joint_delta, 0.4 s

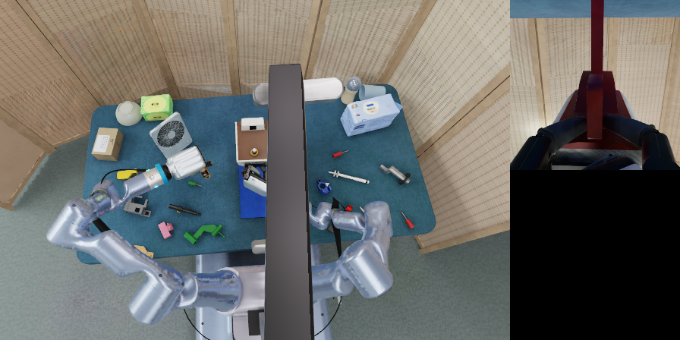R joints 37 -110 25 -67 55 -50 85, 428 -7 154, 99 -5 -9, 5 100 0, 11, tips 3 81 129, 5 117 135, -7 87 84, -25 86 81, -44 91 80. L joints -48 -60 0 -75 121 73 -12, 395 174 224, 21 -30 -93, 30 -88 36, 17, tips -1 72 134, 1 115 141, 11 83 87, 29 84 82, 48 90 80. Camera -38 22 1253, 37 -2 -93, -8 -100 -1

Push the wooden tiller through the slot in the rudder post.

R500500500500500500500489t500499500 L375545507441545433464483i500500500
